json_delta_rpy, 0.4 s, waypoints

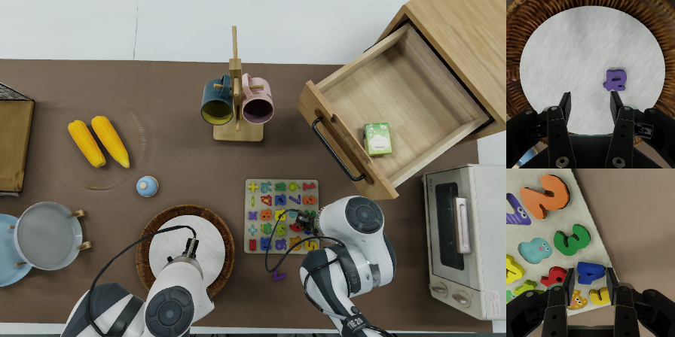R 420 -190 23, -16 8 -98, -41 -91 -1, 40. L 345 160 90, 5 16 -99, -97 26 -1, 47. Camera 481 -15 859, 15 0 -99, 1 -100 0

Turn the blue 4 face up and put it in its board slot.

{"right": {"position": {"x": -1.9, "y": 0.1, "z": 13.3}, "rotation": {"roll": -2.6, "pitch": -5.1, "yaw": 0.2}, "grip": 0.41}, "left": {"position": {"x": 0.0, "y": 0.1, "z": 0.2}, "rotation": {"roll": 0.1, "pitch": 0.0, "yaw": 0.0}, "grip": 0.55}}
